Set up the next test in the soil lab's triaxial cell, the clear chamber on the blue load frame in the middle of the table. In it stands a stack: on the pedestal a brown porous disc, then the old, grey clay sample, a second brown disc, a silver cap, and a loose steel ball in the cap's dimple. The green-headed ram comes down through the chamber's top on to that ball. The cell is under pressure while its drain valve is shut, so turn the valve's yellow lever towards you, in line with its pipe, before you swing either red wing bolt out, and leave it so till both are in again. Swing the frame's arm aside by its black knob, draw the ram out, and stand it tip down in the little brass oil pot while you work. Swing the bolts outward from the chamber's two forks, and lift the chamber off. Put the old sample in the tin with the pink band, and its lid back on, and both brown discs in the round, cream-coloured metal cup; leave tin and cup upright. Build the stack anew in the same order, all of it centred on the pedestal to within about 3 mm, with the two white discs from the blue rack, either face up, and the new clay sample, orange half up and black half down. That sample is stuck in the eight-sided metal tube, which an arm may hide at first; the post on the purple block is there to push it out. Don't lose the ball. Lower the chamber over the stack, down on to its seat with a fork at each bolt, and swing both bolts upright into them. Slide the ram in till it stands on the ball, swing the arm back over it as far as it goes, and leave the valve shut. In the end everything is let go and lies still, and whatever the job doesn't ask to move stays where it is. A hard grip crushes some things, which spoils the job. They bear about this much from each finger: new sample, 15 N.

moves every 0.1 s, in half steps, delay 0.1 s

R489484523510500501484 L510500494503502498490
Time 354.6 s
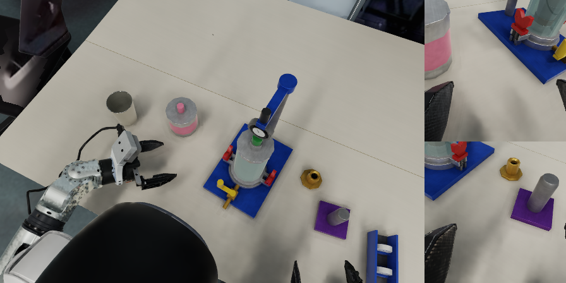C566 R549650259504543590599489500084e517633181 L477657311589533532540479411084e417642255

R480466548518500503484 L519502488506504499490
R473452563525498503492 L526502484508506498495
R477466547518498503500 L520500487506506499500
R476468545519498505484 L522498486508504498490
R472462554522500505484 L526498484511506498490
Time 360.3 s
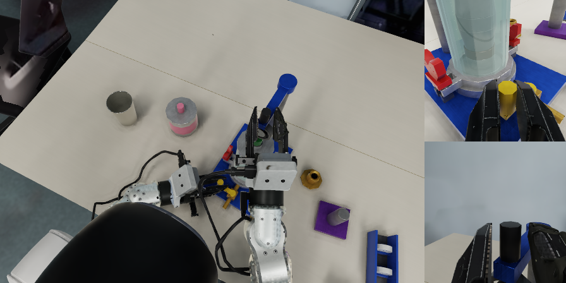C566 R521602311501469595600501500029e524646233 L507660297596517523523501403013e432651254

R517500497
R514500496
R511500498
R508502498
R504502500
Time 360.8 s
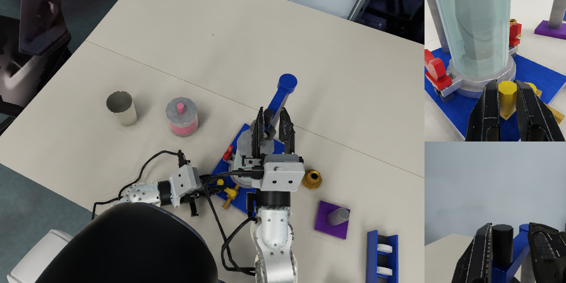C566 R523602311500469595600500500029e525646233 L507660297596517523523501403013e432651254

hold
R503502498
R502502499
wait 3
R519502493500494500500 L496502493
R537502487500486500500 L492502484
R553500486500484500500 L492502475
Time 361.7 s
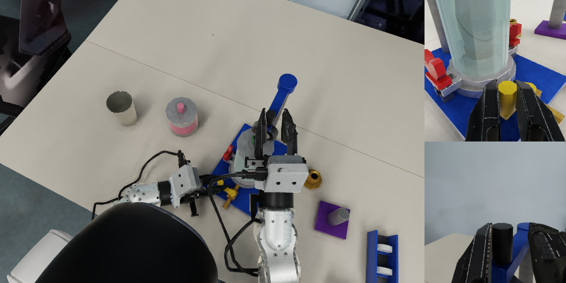C566 R525602310498469595600500502029e527646232 L507660297596517523524501403013e432651254

R558500491498484501500 L493502474
R559500497500484500500 L497502472
R561500505501484502500 L501502471
R561500514499484503500 L506502471
R558502518499486503500 L508502474
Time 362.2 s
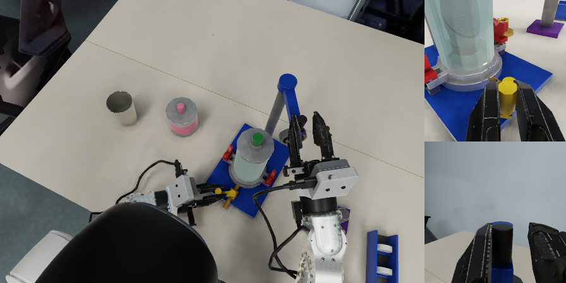C566 R536602309485469594599499515029e534643228 L506660292595517525525501403013e430650250

R542502514498492501500 L508502479
R532500513499492503500 L508502483
R527498514500492500500 L511504487
R528498515500492500500 L510502489
R522496512 L507502493
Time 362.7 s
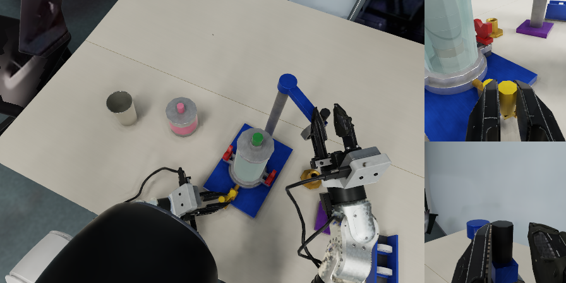C566 R544603313478470593597500523029e538640231 L508660288596517522522501403013e430650248

R519496512500496500500 L505502497
R516496511 L505502497
R516496511502496499500 L505502497
R516496511 L505502497
R516496511502496499500 L505502497
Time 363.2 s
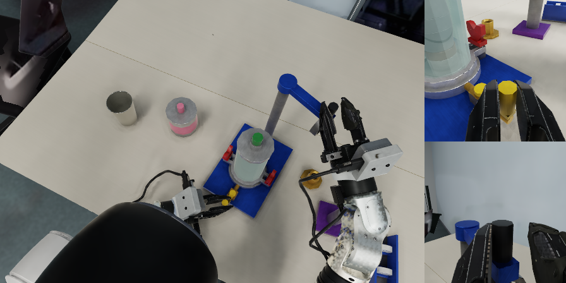C566 R547603315475470592596501527029e540637234 L510660286596518522522501402013e431650247

R511496507 L503502498
R507494503
R504494500
R504494500
R504494500
R504494500
R504494500
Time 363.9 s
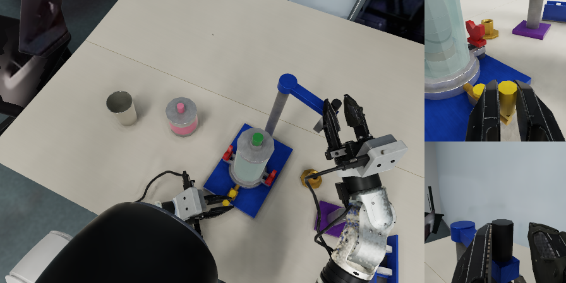C566 R548603316473469591596501529029e540636235 L510660286596518522522501403013e431650247

R503494501
R503496501
hold
hold
hold
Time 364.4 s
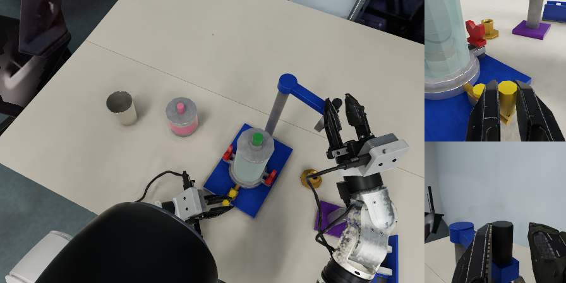C566 R548603317473470591596500529029e541636235 L510660286596518522522501403013e431650247

hold
R493498497 L500504500498498501514
R487498494 L500504500498498501514
R493504481 L500498500500498500509
R498514471
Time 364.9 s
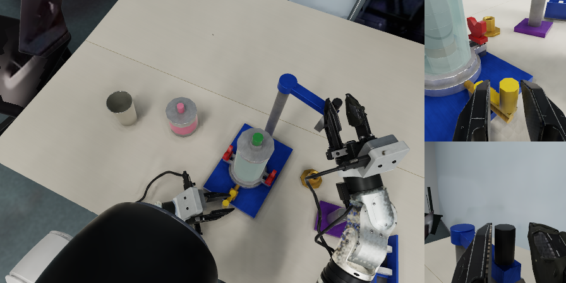C566 R548602316473469591596499528029e541636234 L510661287595519523524500403025e431650247

R504516465 L485496495
R502510461 L471494492
R483512457488488496505 L463490490
R464514452477480489505 L461484494
R453514458471476487509 L461474521500496500505
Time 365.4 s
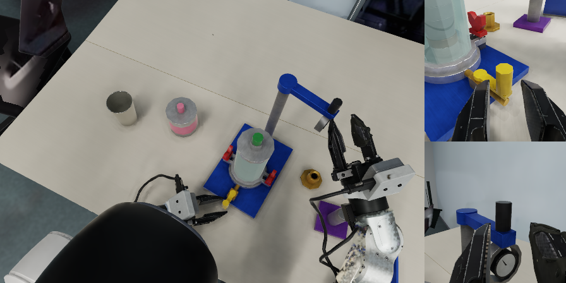C566 R549605308472474593596498528032e541638228 L505661285595520524524500403025e428648245

R455516469473476491506 L463466551498492501505
R461518475476478491500 L464462567498488504500
R474516481483486496500 L474474549497490502500
R474520488483486496500 L472476550496490505506
R470524493481484495500 L467474558496488505506
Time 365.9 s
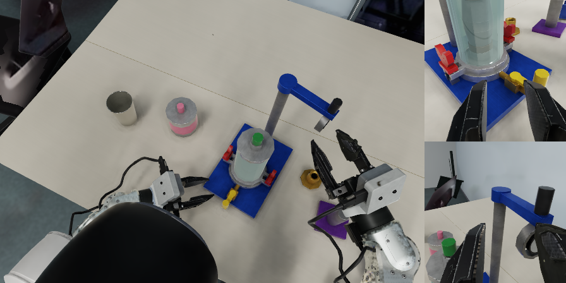C566 R542607302459492591591495541038e547633222 L499655294593522529529500404031e425647248

R465528493476482491500 L461466571497488507500
R471524494482486494500 L470476551498490504500
R473526498482486494500 L469480552496490505500
R470530504480484494500 L465482561496488505500
R466534507476482491500 L457478576497486507500
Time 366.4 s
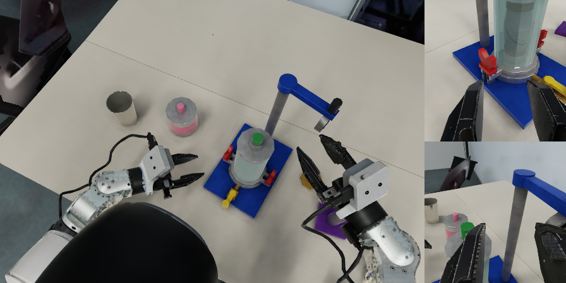C566 R536611302450506586586495550038e549630222 L493650305590526534535500406035e424647255

R480530505481490495500 L467488553496488505500
R482532504481490495500 L465496557496488505500
R478534506479488492500 L463500565498486504500
R474536507476486491500 L457498578499484506500
R482532504480490494500 L464498560498488504500
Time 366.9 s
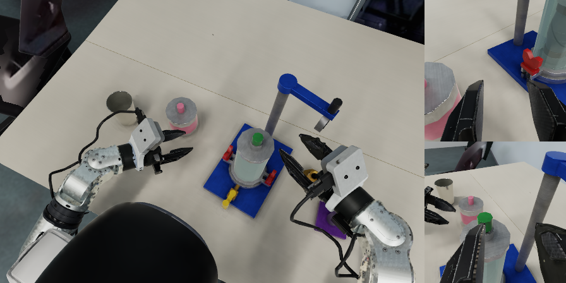C566 R530616303442520579580496560038e551626226 L487648318586530541543500410035e424646263

R485530502481492495500 L467498553498490504500
R488526503483492496500 L470498547498490504500
R488522503486494497500 L472496546499490503500
R490522504487496498500 L475494539501490502500
R492516502489496497500 L477492535501492502500
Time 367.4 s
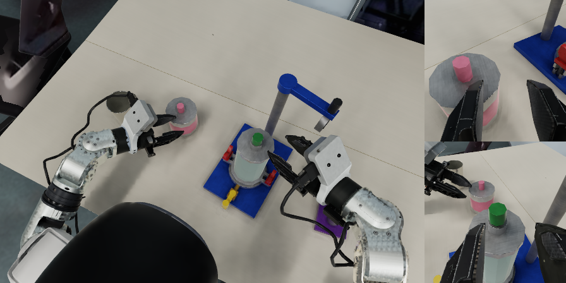C566 R526620304439532572576498565038e552623229 L482649328583534545548499412035e424644269

R494514501490496499500 L479490531503494501500
R494514501493496500500 L480490529503494501500
R496512500493498500500 L483490527503494501500
R494510501493496500500 L483488527503494501500
R494508501493496500500 L482490528503494501500
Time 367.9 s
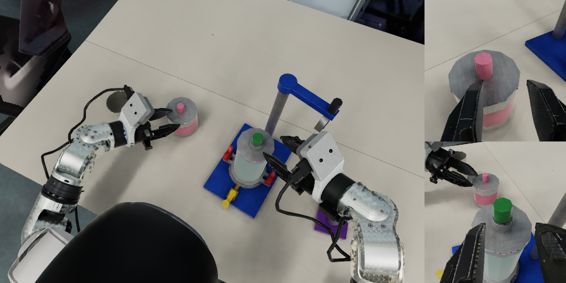C566 R525623305438536569574499567038e552622231 L480650332581536546550499413035e424644271

R498508501494498501500 L483490522503494501500
R498506501 L487488517504496500500
R500504500 L489486513504496500500
L489486513
L489486513
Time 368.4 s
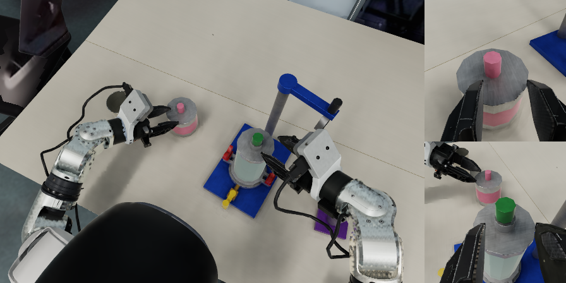C566 R524623305437538567573500568039e552621232 L479650333581536546550499414035e424643272

L489486513
L492492510
L494496506
L498498504
hold
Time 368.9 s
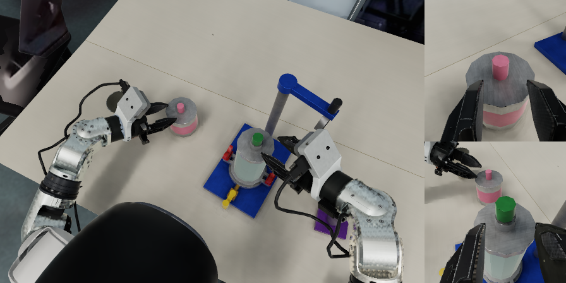C566 R524624305437538567573501568039e552622232 L478649335580536548551500414035e424643272

hold
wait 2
R489506509 L511504507500488500500
R483510518 L520508514500478500500
R479514523 L524510513500476500500
R492508517 L517508508499484503500
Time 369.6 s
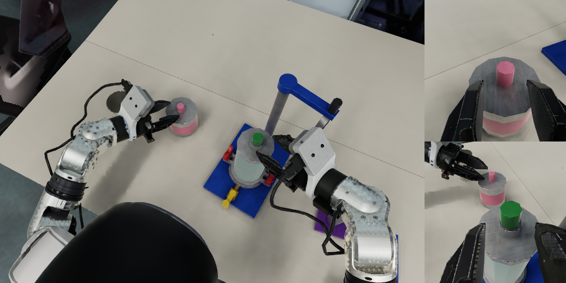C566 R522624306435538566572503569039e551623233 L480649337576534555558500419035e426644272

R492506514502502499494 L515510505499488503494
R492504514502502499494 L515508505499488503494
R491504515 L517508504500488500500
R491504515 L515506505500488500500
R491504515 L517508504500488500500
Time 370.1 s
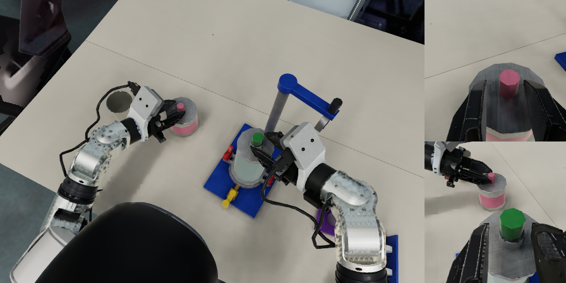C566 R519626309435538566572503569033e549624236 L483650339569535563567500426030e431647272

R489504516 L518508506498488501500
R493502511 L514506501499492503500
R497500507 L511504498
R500498504 L507502496
R500496504 L507502496
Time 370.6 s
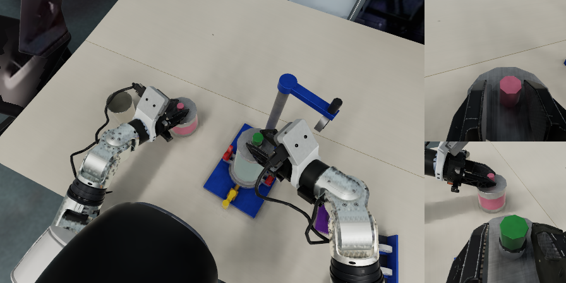C566 R518627311435538566573503569033e549624237 L485651340564536568573501431030e434648272

R500498504 L507502496
R499496503 L507502496
L507500496
L505498497
hold
hold
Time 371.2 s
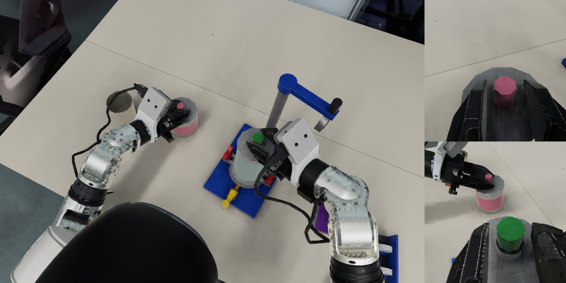C566 R518627311436538567573502568033e549624237 L485651340564536567572501431030e434648272

hold
hold
hold
R500500500500500500494 L500500500499500498494
R500500500500500500494 L500500500499500498494
R501500502500500500487 L500500500500500500487
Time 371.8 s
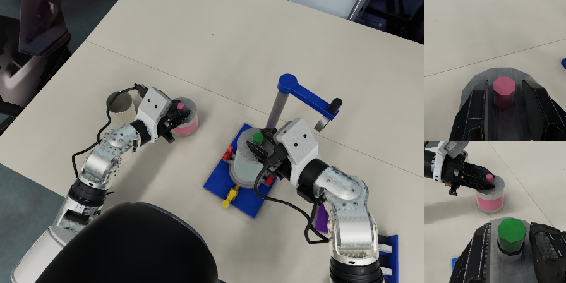C566 R518627311436538567573502568029e549624237 L486651340565536567572501431026e434648272

R501500502500500500487 L498500501500500500487
R500502500500500500487 L498500501500500500489
R500502500500500500490 L500500500500502500493
R500500500500500500494 L500500500500500500495
R500502500500500500494 L500500500500500500495
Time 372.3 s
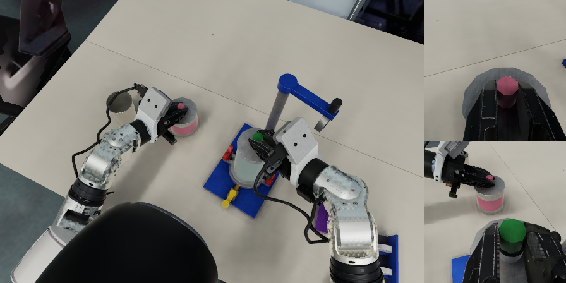C566 R518627311436538567573502569019e549624238 L485651340564536568572501431015e434648272

R502502499498500501494 L498500501500500500504
R502502499500500500504
R502486499 L500480500
R500468500 L500460500
R500456500 L486462485500498500500
R499450498 L472476473499494498500
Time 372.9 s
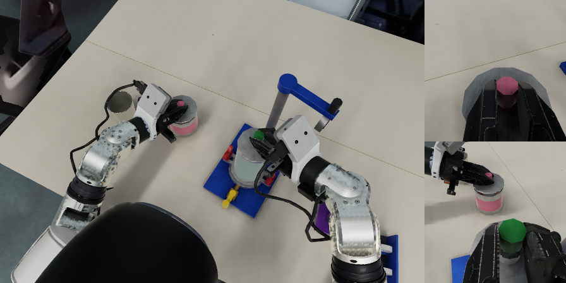C566 R518624311436539567573501568019e549622238 L485648340565536567572501431015e434648273

R501450497 L462486465502492499500
R501450497 L463484466502492499500
R525466487499518503500 L463484466502492499500
R548484475498532504500 L463482466501492497500
R562492464499542503500 L462488465501492497500
